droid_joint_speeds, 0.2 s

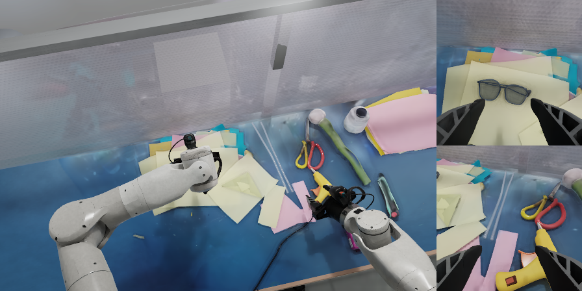R joints -90 -7 60 -106 67 12 7, 440 -295 86, 67 41 -62, 51 -86 -1, 67. L joints 14 -59 -10 -98 -135 10 90, 516 102 177, 51 15 -85, 29 -96 0, 57. Camera 39 -9 1200, 46 3 -89, 2 -100 -2

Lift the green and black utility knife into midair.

[-0.45, 0.91, -0.17, 0.17, 0.86, -0.84, 0.00, 0.20, -0.38, -0.06, 0.36, 0.01, -0.25, -0.28, -0.04, 0.33]
